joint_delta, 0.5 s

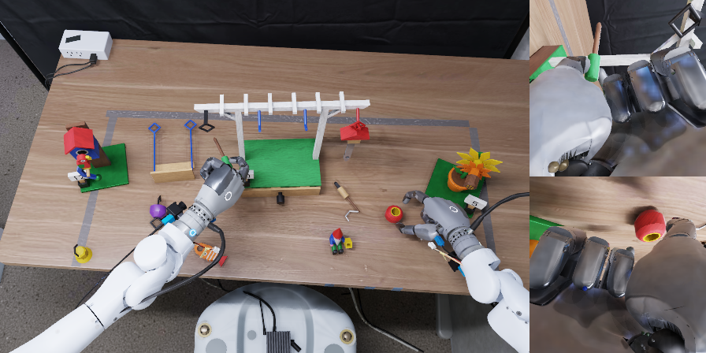R joints -89 -62 1 -107 -11 0 -1, 462 -302 45, 18 47 -86, -94 33 -2, 56, tips -52 -132 238, -49 -198 238, -20 -146 137, 1 -146 132, 19 -154 122. L joints 66 56 31 -121 121 12 -3, 523 140 161, 88 21 -43, 43 -75 50, 13, tips -30 158 229, -31 180 231, -8 146 136, 12 148 130, 31 153 121. Camera 26 25 1133, 43 2 -90, 5 -100 0

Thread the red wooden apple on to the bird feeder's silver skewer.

R548522445524478497491502t500499500i500501500 L500500500500500500500487t500500500i500500500m500500500r500500500
